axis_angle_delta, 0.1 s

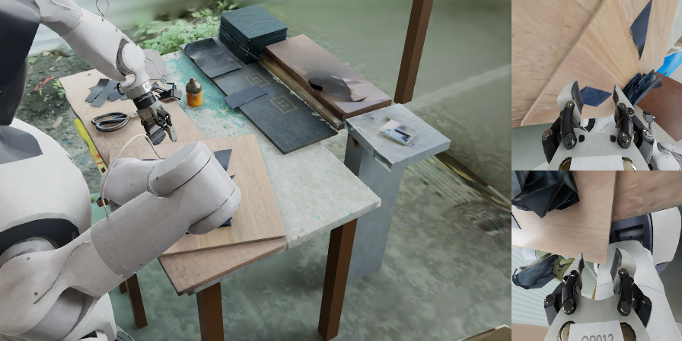R 224 52 48, 5 27 -96, -32 -91 -27, 50. L 434 356 63, 23 -45 -86, 45 -74 50, 57. Camera 25 -836 1035, 38 65 -66, 86 -50 0

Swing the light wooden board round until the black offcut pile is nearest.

right position: 0.0 0.0 0.0; gripper: 5.0
left position: -6.6 1.5 -0.7; rotation: -0.14 0.45 0.88 18.7; gripper: 5.6
